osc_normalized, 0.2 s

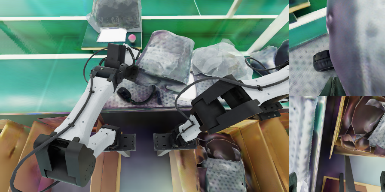R 104 -436 203, 10 -16 -98, -98 -19 -7, 97. L 302 50 200, 66 -32 -67, -44 -90 0, 2. Camera -113 12 701, 47 -2 -88, -2 -100 1

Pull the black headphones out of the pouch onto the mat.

[-0.169, -0.077, 0.015, -0.023, 0.017, -0.071, -1.00, 0.049, -0.159, -0.003, -0.001, 0.000, -0.156, 1.00]
